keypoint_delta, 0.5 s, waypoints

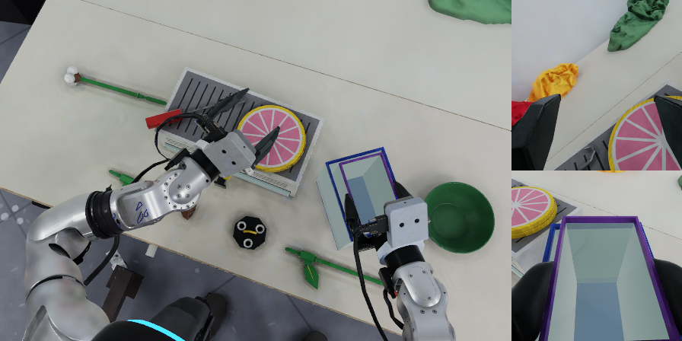R 171 694 156, -25 35 90, 97 2 26, 68. L 4 662 268, 68 7 73, 61 49 -62, 70. Camera 827, 0 96 26, 100 0 0

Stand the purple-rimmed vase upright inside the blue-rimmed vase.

R498499499486501495512500505 L536478515479548500468595503
